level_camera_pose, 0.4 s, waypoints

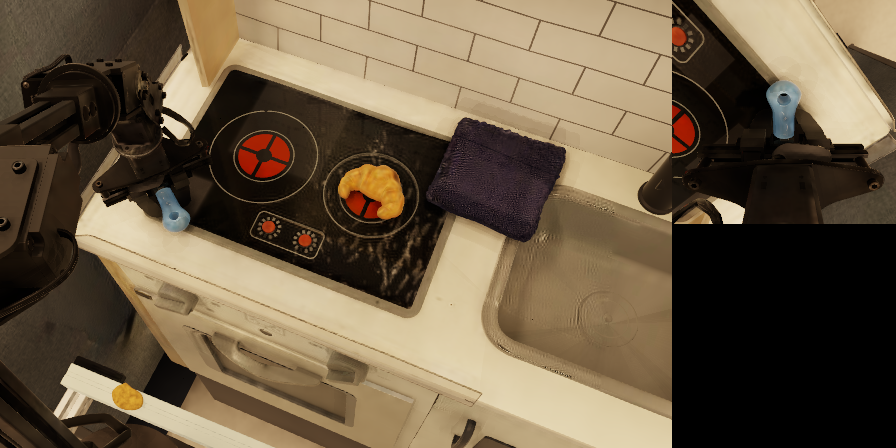R -157 547 307, 0 100 1, -89 1 -45, 18. Camera 565, 0 89 45, 100 0 0
R461637327500600501411501455018

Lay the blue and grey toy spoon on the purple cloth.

R470625329500600503404501471000
